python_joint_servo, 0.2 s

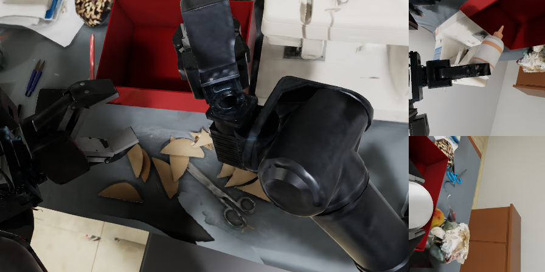R joints -16 -28 26 -138 -73 58 -50, 436 -24 250, 80 43 -42, 44 -90 -8, 55. L joints 35 16 -14 -163 117 6 53, 276 31 310, 68 -68 -27, 37 0 93, 90. Camera 182 -169 713, 19 22 -96, 21 -96 -18
right.servo_j([-0.282, -0.483, 0.454, -2.413, -1.270, 1.021, -0.874])
right.gripper.move(0.055)
left.servo_j([0.615, 0.282, -0.237, -2.850, 2.042, 0.105, 0.933])
left.gripper.move(0.090)

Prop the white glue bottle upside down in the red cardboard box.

right.servo_j([-0.267, -0.494, 0.462, -2.415, -1.243, 1.001, -0.855])
right.gripper.move(0.044)
